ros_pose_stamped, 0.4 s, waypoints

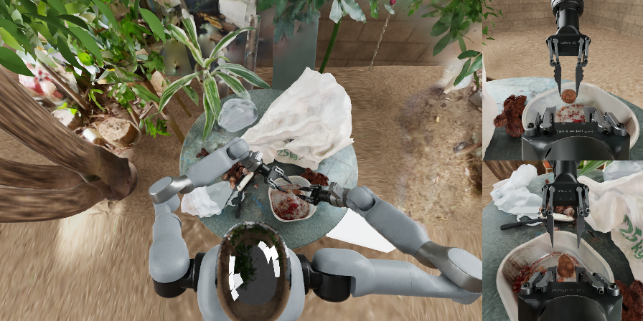R 351 -222 128, 32 63 -71, 89 -45 0, 30. L 374 -176 133, -40 -79 -47, -89 45 0, 47. Camera -19 13 1313, 41 2 -91, 2 -100 -2
right_pose: {position: {x: 0.3508, y: -0.2224, z: 0.1280}, orientation: {x: -0.788, y: -0.483, z: -0.325, w: 0.199}}
right_gripper: {position: 0.0301}
left_pose: {position: {x: 0.3742, y: -0.1762, z: 0.1331}, orientation: {x: 0.450, y: -0.728, z: 0.272, w: 0.439}}
left_gripper: {position: 0.0469}

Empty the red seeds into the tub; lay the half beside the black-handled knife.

right_pose: {position: {x: 0.3513, y: -0.2205, z: 0.1291}, orientation: {x: -0.788, y: -0.484, z: -0.325, w: 0.199}}
right_gripper: {position: 0.0237}
left_pose: {position: {x: 0.3664, y: -0.1903, z: 0.1231}, orientation: {x: 0.451, y: -0.728, z: 0.272, w: 0.439}}
left_gripper: {position: 0.0466}
